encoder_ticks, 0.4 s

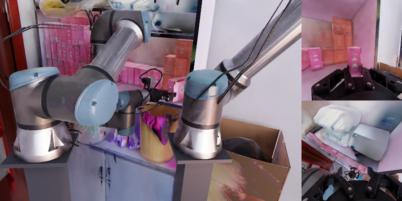R joints -43 -53 -109 -85 68 -136, 377 -163 450, 52 1 -85, -2 -100 -3, 88. L joints -110 -156 -123 92 55 -177, 428 -231 43, 57 -82 -9, -82 -57 1, 37. Camera -564 -3 373, 93 -12 -35, -11 -99 5
1563,1450,806,1080,2825,505,88,796,277,654,3095,2673,39,37

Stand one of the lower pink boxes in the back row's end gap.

1563,1450,806,1080,2825,505,88,802,291,637,3097,2666,40,0
